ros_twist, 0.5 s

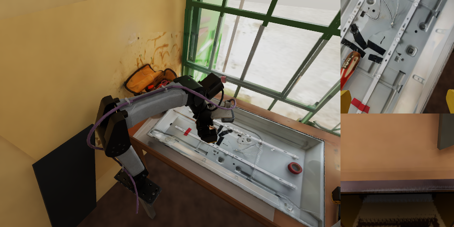R 371 -518 17, -11 2 -99, -5 -100 -1, 88. L 288 64 212, 24 -44 -86, -89 -46 -1, 92. Camera -119 4 722, 56 36 -75, 54 -84 0

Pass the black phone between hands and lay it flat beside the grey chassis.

right_twist: {linear: {x: 0.000, y: 0.000, z: 0.000}, angular: {x: -0.01, y: -0.01, z: 0.00}}
right_gripper: {position: 0.046}
left_twist: {linear: {x: 0.001, y: -0.001, z: 0.001}, angular: {x: 0.00, y: 0.00, z: 0.00}}
left_gripper: {position: 0.093}
